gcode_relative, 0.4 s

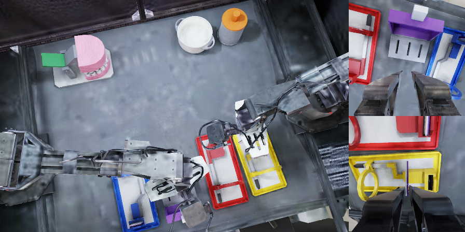R -78 -218 106, -15 -16 -98, 99 -5 -14, 3. L -145 17 129, -12 1 -99, -24 97 4, 15. Camera -159 20 887, 24 -5 -97, -23 -97 -1

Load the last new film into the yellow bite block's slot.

T1 G91 G1 X19.1 Y-16.3 Z6.3 A-9.8 B-4.0 C3.8 S0.0
T2 G91 G1 X-19.9 Y-22.8 Z3.3 A0.8 B-6.7 C-6.8 S16.0
